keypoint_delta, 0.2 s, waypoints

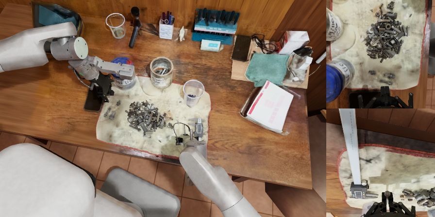R 92 908 269, -3 87 48, -100 -1 -5, 4. L -196 769 398, 26 96 -4, -13 0 -99, 0. Camera 949, 0 92 40, 100 0 0

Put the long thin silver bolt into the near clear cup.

R501476502496499503505499504 L499500500501500500501500500
